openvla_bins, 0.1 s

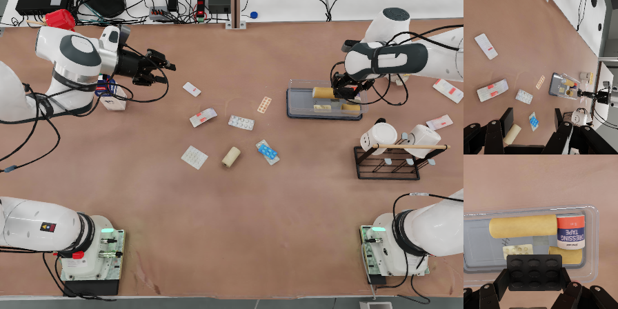R 434 -236 1065, -1 39 92, 100 9 -3, 73. L -207 -263 906, 75 3 66, 60 -45 -66, 62. Camera 1038, -2 -36 -93

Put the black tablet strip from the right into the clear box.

120 130 129 128 128 127 94 128 128 128 128 128 128 179
